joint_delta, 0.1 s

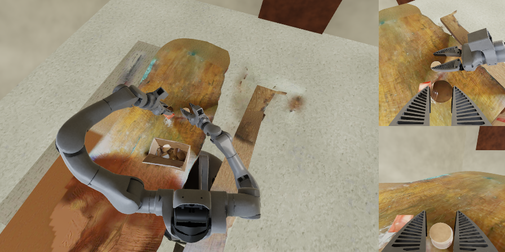R joints -66 -18 -26 -117 30 -54 -4, 667 51 67, 78 51 -36, 56 -83 1, 60. L joints -70 52 147 -112 -103 44 -18, 548 145 203, 38 -39 -84, -78 -62 -7, 45. Camera -190 8 1259, 51 1 -86, 3 -100 1

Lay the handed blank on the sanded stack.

R500500500500500500500501 L536532526558476475544498
